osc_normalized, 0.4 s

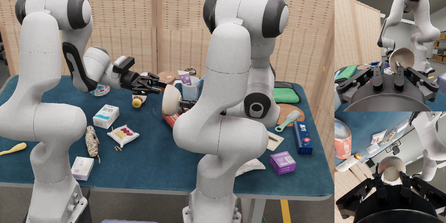R 342 -130 202, 12 99 0, -86 11 50, 49. L 422 -32 209, -33 -94 3, -94 33 0, 40. Camera -871 -207 1088, 79 9 -61, 11 -99 0

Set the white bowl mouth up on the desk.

[-0.001, -0.002, 0.000, 0.000, 0.000, 0.000, 0.10, -0.030, -0.084, 0.006, 0.011, -0.010, -0.002, 0.06]
